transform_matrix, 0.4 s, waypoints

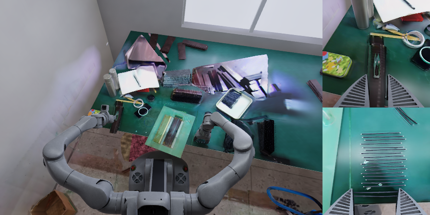R 502 -325 35, 3 -1 -100, -22 -98 1, 87. L 653 366 137, 58 -1 -82, -1 -100 0, 40. Camera -114 -37 1420, 56 1 -83, 2 -100 0
right matrix: 0.975 -0.220 0.033 0.502 -0.220 -0.976 -0.013 -0.325 0.035 0.005 -0.999 0.035; gripper: 0.087
left matrix: 0.818 -0.010 0.576 0.653 -0.007 -1.000 -0.009 0.366 0.576 0.003 -0.818 0.137; gripper: 0.040

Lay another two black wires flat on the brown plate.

right matrix: 0.944 -0.288 0.164 0.534 -0.282 -0.958 -0.058 -0.230 0.174 0.009 -0.985 0.039; gripper: 0.076
left matrix: 0.818 -0.011 0.575 0.653 -0.007 -1.000 -0.009 0.367 0.575 0.003 -0.818 0.137; gripper: 0.042
